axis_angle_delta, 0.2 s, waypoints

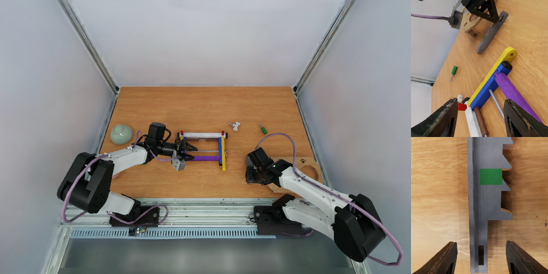R 165 -209 34, 25 12 -96, -5 -99 -14, 43. L 238 56 132, 0 -93 -36, -49 31 -81, 42. Camera -107 4 858, 51 0 -86, 0 -100 0

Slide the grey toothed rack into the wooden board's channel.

right position: 0.9 0.6 -0.8; rotation: 0.60 -0.80 0.00 1.6; gripper: 4.1
left position: 0.0 0.0 0.0; gripper: 4.2
